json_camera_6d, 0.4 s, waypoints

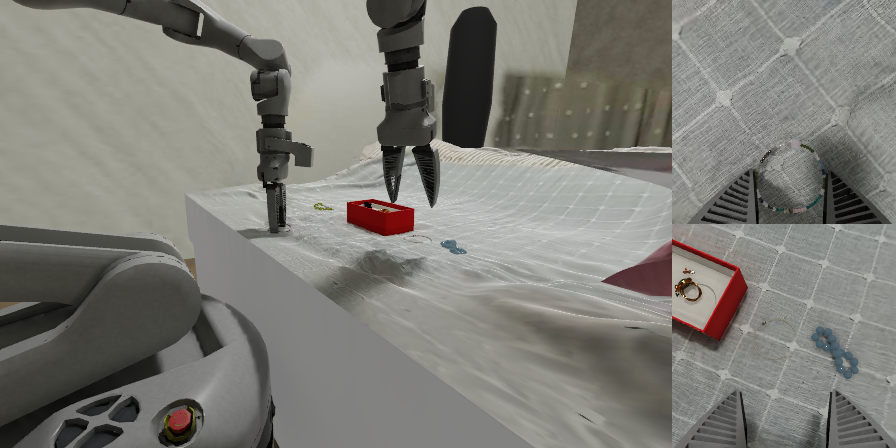R 154 -54 655, 17 87 46, 81 14 -57, 73. L -149 1 841, 0 97 24, -12 24 -96, 57. Camera 221, 0 -97 -24
{"right": {"position": [0.154, -0.054, 0.655], "rotation": [0.556, -0.472, 0.684, 0.813, 0.137, -0.566], "gripper": 0.073}, "left": {"position": [-0.149, 0.001, 0.841], "rotation": [0.993, 0.031, -0.111, -0.116, 0.236, -0.965], "gripper": 0.057}}

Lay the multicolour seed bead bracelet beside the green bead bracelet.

{"right": {"position": [0.154, -0.054, 0.656], "rotation": [0.556, -0.472, 0.684, 0.813, 0.138, -0.565], "gripper": 0.073}, "left": {"position": [-0.148, -0.024, 0.835], "rotation": [0.993, 0.031, -0.112, -0.116, 0.238, -0.964], "gripper": 0.054}}
